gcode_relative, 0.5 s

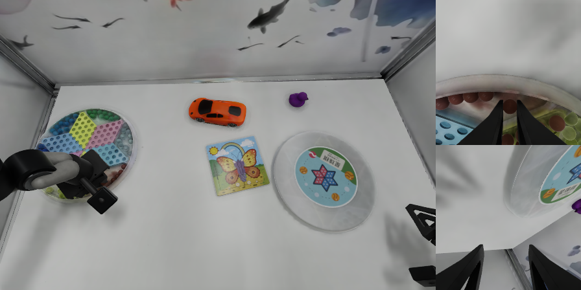R 377 -460 86, 69 7 -72, 39 80 46, 44. L 472 295 20, 0 0 -100, -72 69 0, 13. Camera 350 -4 551, 39 -2 -92, -1 -100 1

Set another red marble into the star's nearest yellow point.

T1 G91 G1 X0.0 Y0.0 Z0.0 A0.0 B0.0 C0.0 S45.2
T2 G91 G1 X0.6 Y0.3 Z25.4 A0.0 B0.0 C0.0 S9.0
